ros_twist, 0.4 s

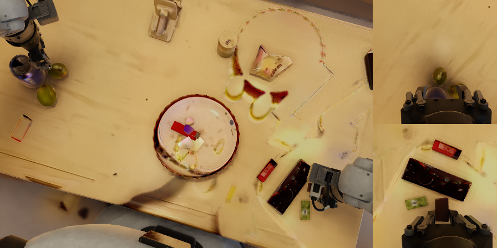R 313 -318 54, 1 3 -100, 100 4 1, 27. L 402 447 142, 0 0 -100, -78 -63 0, 59. Camera 158 -9 1266, 17 6 -98, 32 -95 0

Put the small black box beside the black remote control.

right_twist: {linear: {x: 0.001, y: -0.013, z: -0.061}, angular: {x: -0.01, y: 0.02, z: 0.02}}
right_gripper: {position: 0.000}
left_twist: {linear: {x: 0.000, y: 0.000, z: 0.000}, angular: {x: 0.00, y: 0.00, z: 0.00}}
left_gripper: {position: 0.060}
